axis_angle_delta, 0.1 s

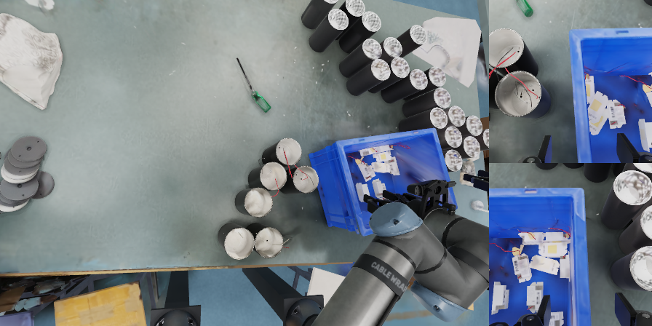R 525 -693 314, 36 8 -93, 21 -98 -1, 63. L 453 -308 321, 36 7 -93, 19 -98 0, 63. Camera 440 221 935, 14 -23 -96, 1 -97 23

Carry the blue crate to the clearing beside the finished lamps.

right position: -0.1 -0.1 0.3; rotation: -0.20 -0.98 0.08 0.2; gripper: 6.4
left position: -0.1 -0.1 0.2; gripper: 6.3
